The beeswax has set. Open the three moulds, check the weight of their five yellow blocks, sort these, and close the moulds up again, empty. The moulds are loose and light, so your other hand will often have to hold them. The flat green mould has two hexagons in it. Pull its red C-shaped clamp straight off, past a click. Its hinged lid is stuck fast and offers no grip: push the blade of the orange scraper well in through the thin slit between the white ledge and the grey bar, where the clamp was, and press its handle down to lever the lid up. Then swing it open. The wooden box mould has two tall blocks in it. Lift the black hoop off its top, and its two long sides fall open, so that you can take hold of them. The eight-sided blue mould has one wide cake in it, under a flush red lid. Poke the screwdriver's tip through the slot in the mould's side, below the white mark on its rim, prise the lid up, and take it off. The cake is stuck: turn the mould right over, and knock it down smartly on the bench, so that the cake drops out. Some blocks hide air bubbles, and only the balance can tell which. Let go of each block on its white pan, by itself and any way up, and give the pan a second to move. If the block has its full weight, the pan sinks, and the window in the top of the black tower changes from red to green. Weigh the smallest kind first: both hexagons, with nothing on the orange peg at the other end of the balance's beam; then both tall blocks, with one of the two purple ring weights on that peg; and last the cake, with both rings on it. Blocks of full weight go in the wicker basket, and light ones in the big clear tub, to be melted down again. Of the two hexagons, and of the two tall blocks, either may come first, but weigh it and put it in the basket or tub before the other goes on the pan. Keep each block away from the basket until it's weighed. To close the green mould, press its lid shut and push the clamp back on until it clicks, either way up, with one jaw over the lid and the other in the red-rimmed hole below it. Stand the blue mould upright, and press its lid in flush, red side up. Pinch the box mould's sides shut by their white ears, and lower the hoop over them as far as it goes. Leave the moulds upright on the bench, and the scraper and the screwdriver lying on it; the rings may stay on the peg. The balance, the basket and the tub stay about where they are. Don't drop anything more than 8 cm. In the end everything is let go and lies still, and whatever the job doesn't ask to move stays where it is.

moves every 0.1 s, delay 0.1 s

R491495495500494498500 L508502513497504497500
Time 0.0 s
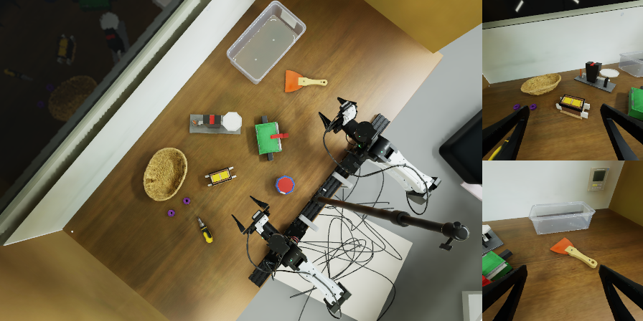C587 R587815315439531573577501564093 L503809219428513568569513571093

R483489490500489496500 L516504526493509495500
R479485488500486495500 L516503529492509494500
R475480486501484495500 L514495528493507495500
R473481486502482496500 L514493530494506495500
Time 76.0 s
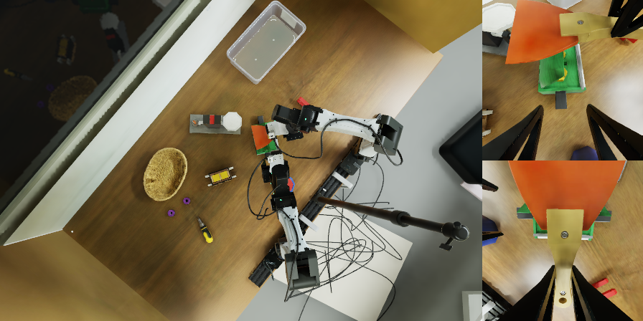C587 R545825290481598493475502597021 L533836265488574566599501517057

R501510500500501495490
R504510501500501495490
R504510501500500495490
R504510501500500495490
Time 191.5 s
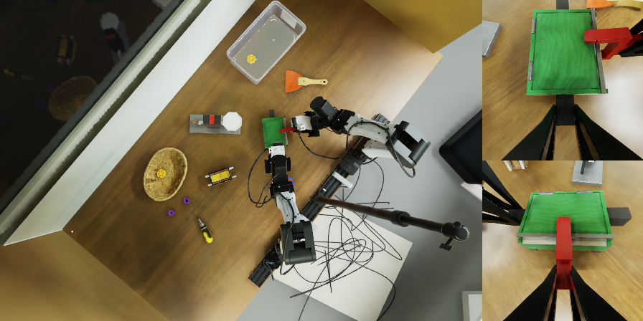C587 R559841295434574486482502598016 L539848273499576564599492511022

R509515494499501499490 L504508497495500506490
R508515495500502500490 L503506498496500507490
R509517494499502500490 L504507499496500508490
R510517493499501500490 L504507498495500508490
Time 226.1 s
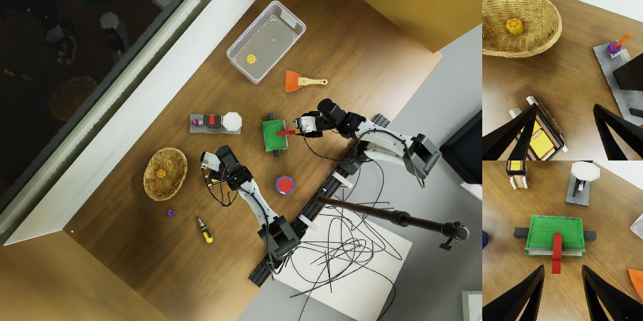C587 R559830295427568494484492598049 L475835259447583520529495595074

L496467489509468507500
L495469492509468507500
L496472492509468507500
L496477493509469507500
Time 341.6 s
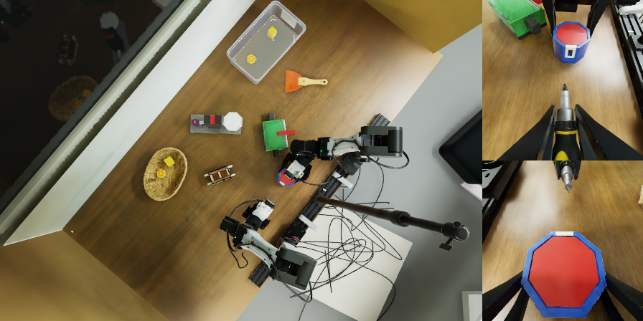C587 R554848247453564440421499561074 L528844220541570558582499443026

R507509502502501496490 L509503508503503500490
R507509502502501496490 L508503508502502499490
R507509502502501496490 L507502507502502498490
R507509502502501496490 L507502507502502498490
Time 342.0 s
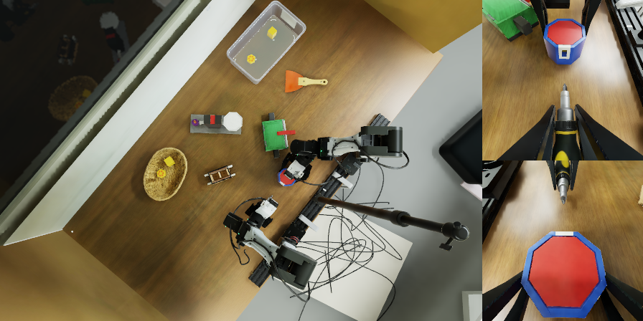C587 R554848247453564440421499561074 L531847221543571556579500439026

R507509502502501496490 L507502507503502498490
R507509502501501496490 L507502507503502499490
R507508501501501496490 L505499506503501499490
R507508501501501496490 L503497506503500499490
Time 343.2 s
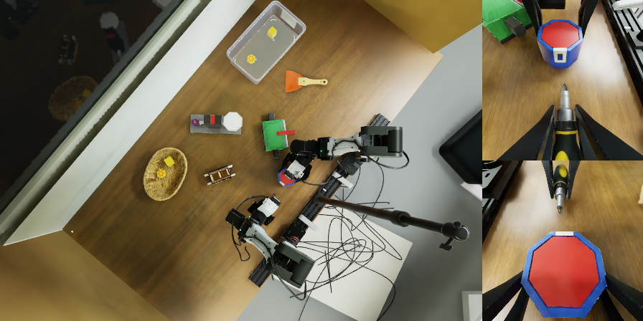C587 R554848247453564440421499561074 L534849223546569555578499437026

R507508501501501496490 L498498501
R507508501501501496490 L498499501
R507508501501501496490 L498499501
R507508501501501496490
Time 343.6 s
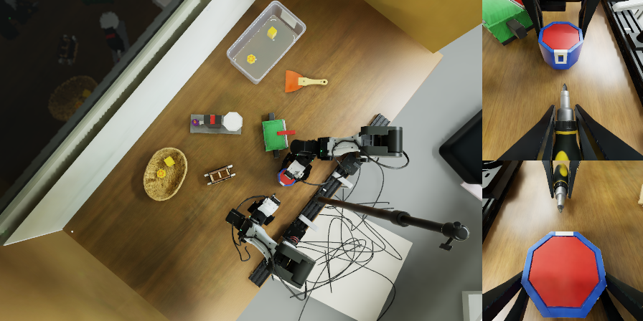C587 R554848247453564440421499561074 L534848223546569556578499437026

R507508501501501496490
R507508501501501496490 L503500506
R507508501501501496490 L507500512501500500490
R507508501501501496490 L508500509
R507508501501501496490 L511501506498498495490
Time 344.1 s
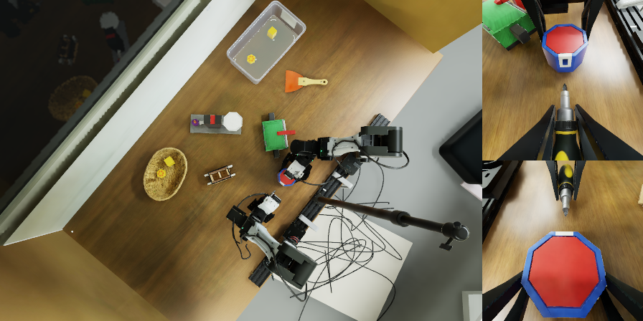C587 R554848247453564440421499561074 L533848227544569557577504436026

R507508501501501496490 L511502506498499496490
R507508502501501496490 L511502507499499496490
R507508501501501496490 L510502503498498496490
R507508501501501496490 L509502502498498496490
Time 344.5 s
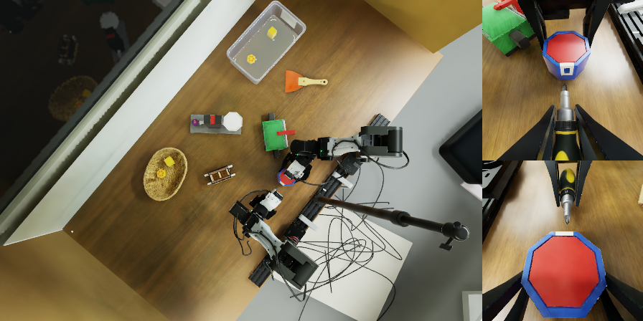C587 R554848247453564440421499561074 L535848230545569557577504436026

R507508501501501496490 L509502503498499497490
R507508501501501496490 L509502504499499497490
R507508501501501496490 L509502503499499497490
R507508501501501496490 L508503502498499497490
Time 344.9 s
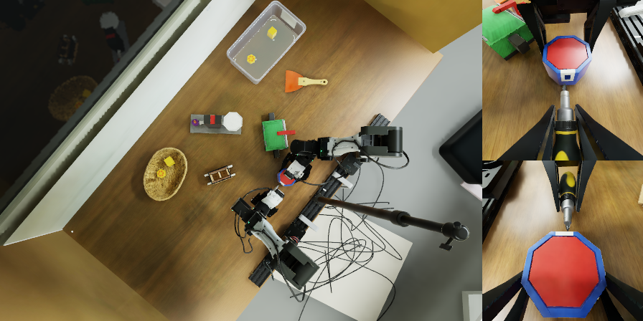C587 R554848247453564440421499561074 L537848232545568558577503436026

R507508501501501496490 L506502500498499497490
R507508501501501496490 L505503498498499498490
R507508502501501496490 L504503497
R507508501501501496490 L504503497
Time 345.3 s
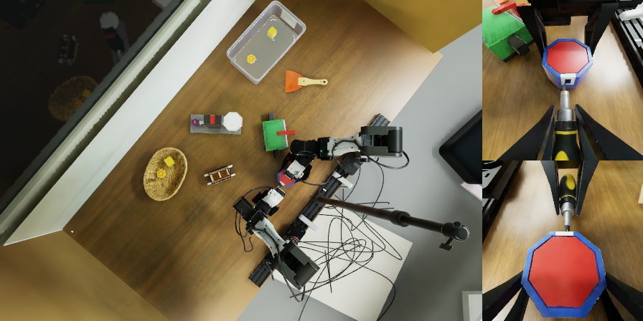C587 R554848247453564440421499561074 L538848233546568558577502436026

R507508501501501496490 L503502497
R507508501501501496490 L503502497
R507508501501501496490 L502502498
R507508501501501496490 L502502498
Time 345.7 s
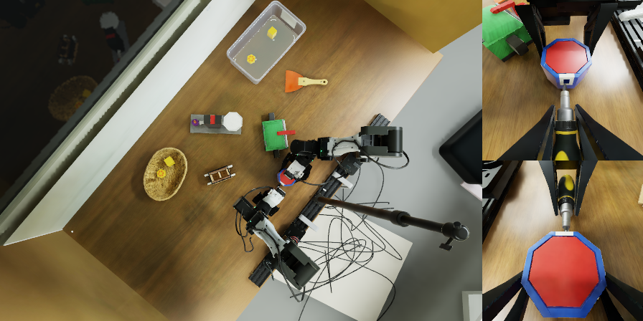C587 R554848247453564440421499561074 L539848233546568557577501436026

R507508501501501496490
R507508501501501496490
R507508501501501496490
R507508501501501496490
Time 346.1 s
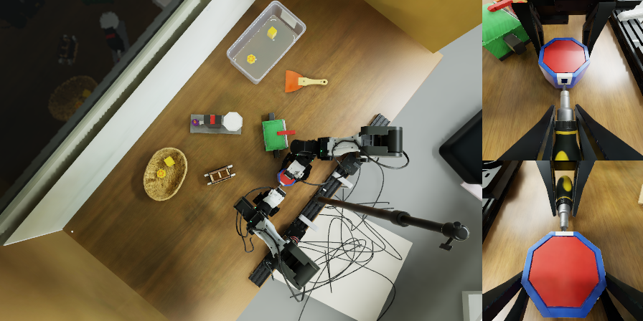C587 R554848247453564440421499561074 L539848232546568557577501436026

R507508501501501496490
R507508501501501496490 L502500502
R507508501501501496490 L504500504
R507508501501501496490 L505499506
R507508501501501496490 L505500506
R507508501501501496490 L503500503
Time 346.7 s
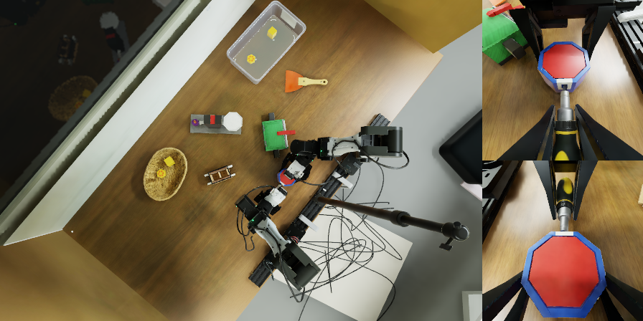C587 R554848247453564440421499561074 L540848234546567557576502435026

R507508501501501496490 L503501502498498499490
R507508502501501496490 L504500504
R507508501501501496490 L503500503
R507508501501501496490 L501499502
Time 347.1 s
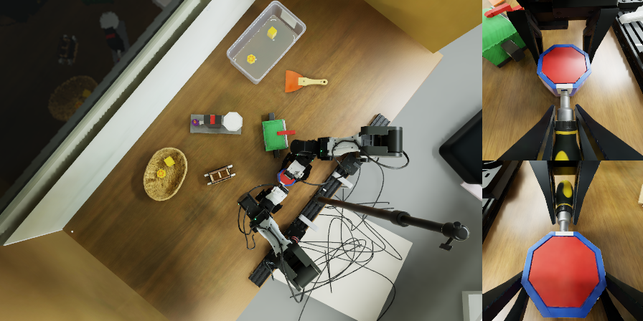C587 R554848247453564440421499561074 L542848235546568557577502436026

R507508501501501496490 L501499502
R507508501501501496490 L501499502
R507508501501501496490 L501499502
R507508501501501496490 L501499501
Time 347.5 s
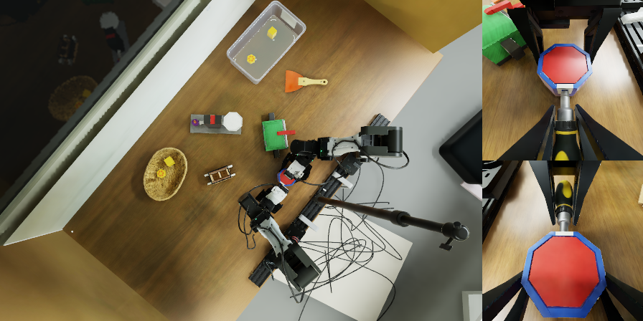C587 R554848247453564440421499561074 L542849235545569557578501437026

R507508501501501496490 L501498501
R507508501501501496490 L501498501
R507508501501501496490 L501498501
R507508501501501496490 L501498501
R507508501501501496490 L501498501
R507508501501501496490 L501499501
R507508501501501496490 L501498501
R507508501501501496490 L501498501
R507508501501501496490 L500497502503500497490
R507508502501501496490 L499496502506500495490
R507508502501501496490 L499495503508500493490
R507508501501501496490 L500493503510500492490
R507508501501501496490 L501492504512501492490
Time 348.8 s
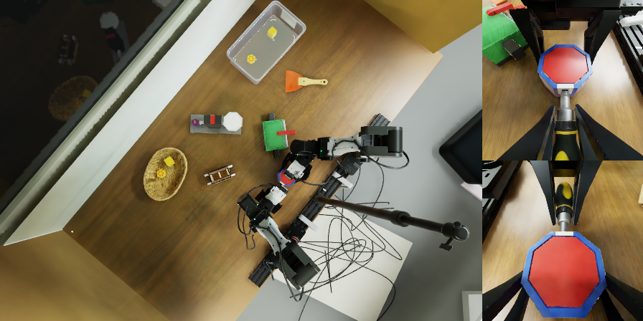C587 R554848247453564440421499561074 L542849235547566558578499437026

R507508501501501496490 L501490504513501491490
R507508501501501496490 L502489505514502490490
R507508502501501496490 L502487506515502490490
R507508501501501496490 L502486506513501492490
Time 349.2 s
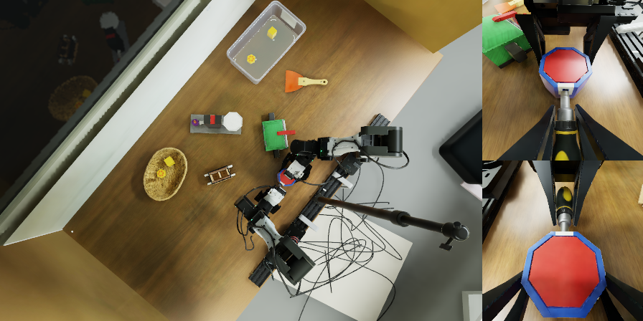C587 R554848247453564440421499561074 L541849236551560562578499437026

R507508501501501496490 L501486506511501494490
R507508501501501496490 L501486505510501495490
R507508501501501496490 L501486505509501495490
R507508501501501496490 L501487505509501495490
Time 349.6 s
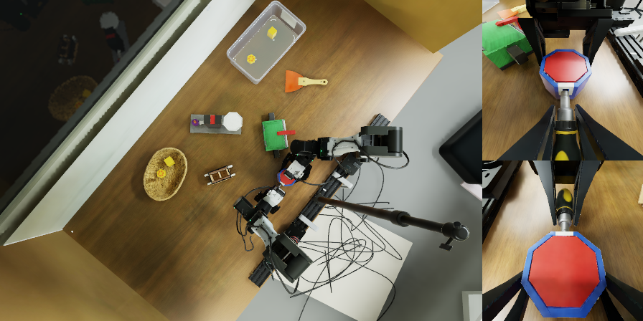C587 R554848247453564440421499561074 L541849236552557564578499437026

R507508501501501496490 L501487506508500495490
R507508501501501496490 L501488505507500496490
R507508501501501496490 L501489505507500496490
R507508501501501496490 L501489505507500496490
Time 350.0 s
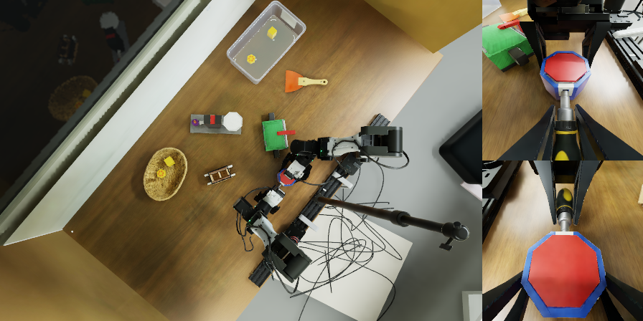C587 R554848247453564440421499561074 L541848236553555565578500437026

R507508501501501496490 L501490505506501497490
R507508501501501496490 L501490505506501497490
R507508501501501496490 L501491505505501498490
R507508501501501496490 L501491505505501497490
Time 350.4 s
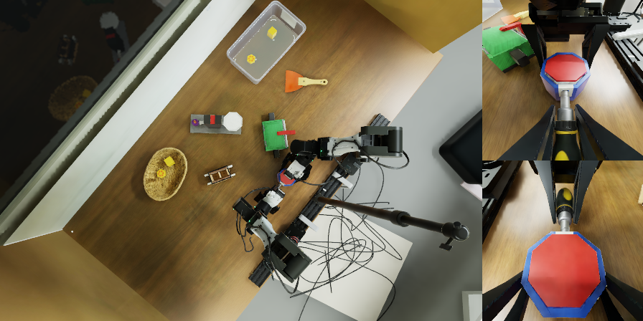C587 R554848247453564440421499561074 L541848236553554566578500437026

R507508501501501496490 L501491505505501497490
R507508501501501496490 L501491505505501497490
R507508501501501496490 L501491505505501498490
R507508501501501496490 L501491505505501498490
R507508501501501496490 L501491505505501498490
R507508501501501496490 L501491505505501498490
R507508501501501496490 L501491505505501497490
R507508501501501496490 L494494501502501500490
R507508501501501496490 L487497497500500502490
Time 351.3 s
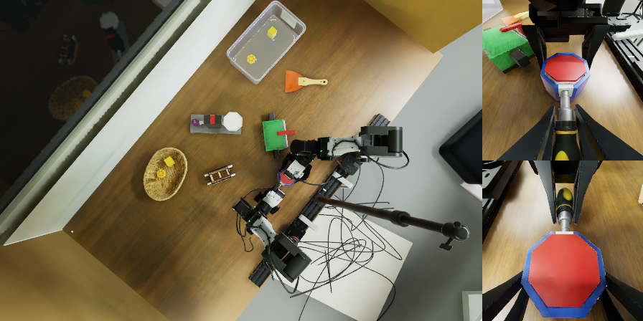C587 R554848246453564440421499561074 L541848236553553566578500437026

R507508502502501496490 L481496493499499506490
R506508504502502497490 L475496491500497511490
R505508504502502497490 L477498486497494513490
R506508504502502497490 L480500481493491512490
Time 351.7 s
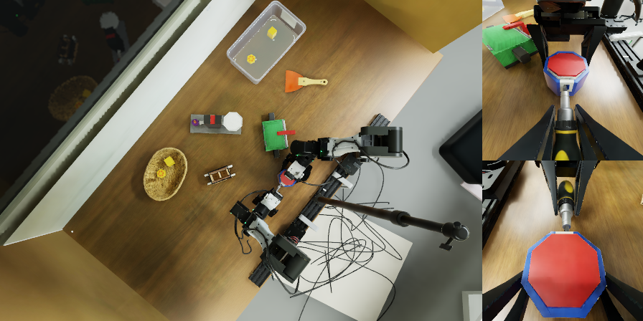C587 R554848246453564439420500561074 L539846233552553567579499439026

R503505504501501498490 L474499479490489510490
R500502504501501499490 L468500477488487508490
R498499504500501500490 L463501480489489509490
R496493501499501503519 L456506480488487509490
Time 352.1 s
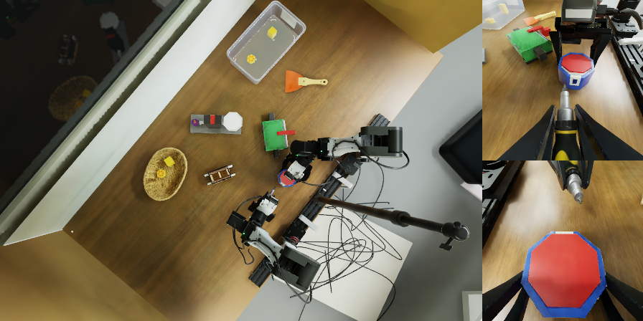C587 R554848246453564439420499560074 L533841229543554572586501448026

R495488499498500505519 L456514476487486505490
R494485498498500506517 L464519475485487502490
R488480497498499508500 L464520474485487502490
R486479497498499509500 L462517473485486503490
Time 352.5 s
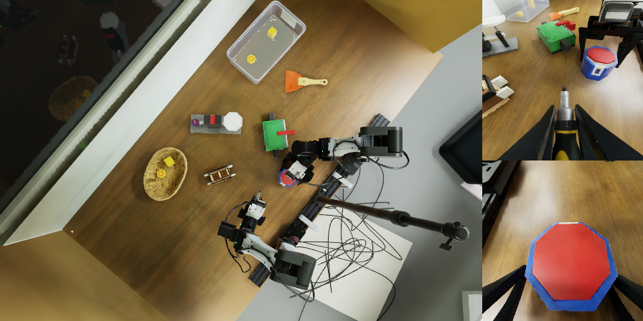C587 R557850246455566440421502562092 L519839225528556578594502465026

R486479498498499509500 L462516474485486502490
R483471498498499512500 L461517473485485501490
R481463498498499516500 L460517472485483499490
R480460499499499517500 L463517473485484498490
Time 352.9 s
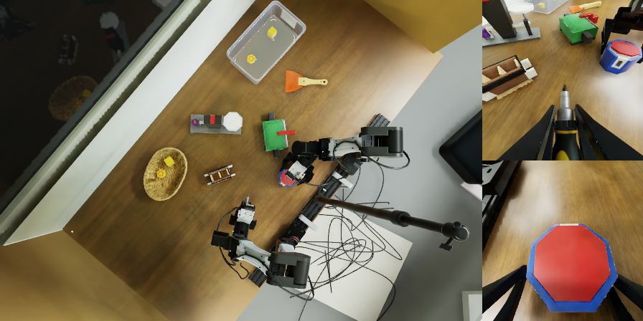C587 R556849246454565440421501562092 L507840220514558580598503480026

R483462501500499513500 L463516472485483497490
R487465503501499509500 L461516471486481497490
R485466504501499508500 L463516472486482496490
R478462503505500508500 L463516471486481495490
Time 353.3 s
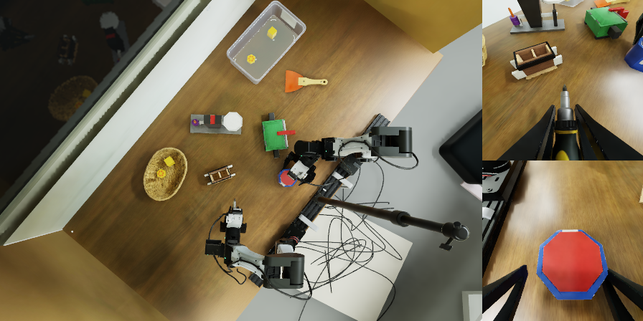C587 R558845246454566441422501562092 L495840215501560580600504496026

R475461501508500507500 L461516470486480494490
R473461499509500508500 L464516471486481495490
R472462498510500508500 L463516471486480494490
R473463499511501506500 L461516470486478494490
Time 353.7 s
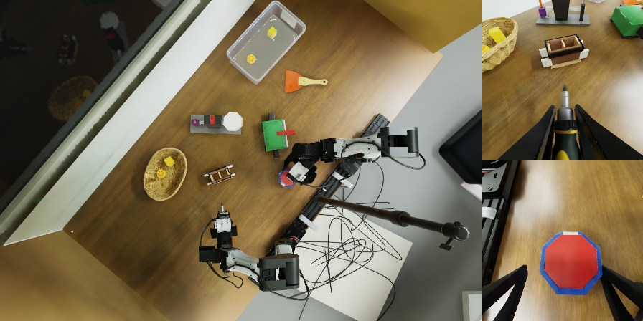C587 R558843246460574447422502562092 L483840210488562578599503512026

R473463499510501507500 L463516470486479494490
R472461498509501507491 L461516468487477493490
R474462498510502505491 L460517467487476493490
R474463498509502506500 L461517468487477493490
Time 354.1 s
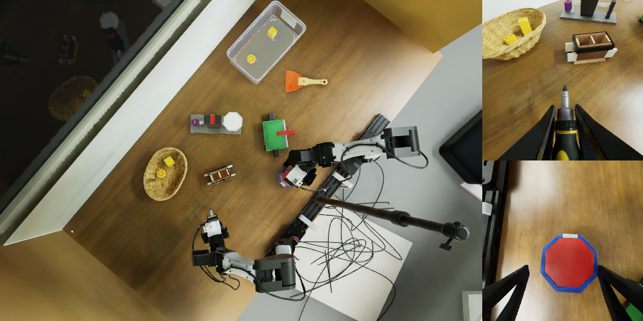C587 R557840245467584457421500562086 L472840205477564574596503528026

R473466498507502506500 L472525471488480492490
R476470499505502506500 L481532474489483492490
R477473497504502505500 L487536476489486492490
R478474496503501506500 L491534478489487493490
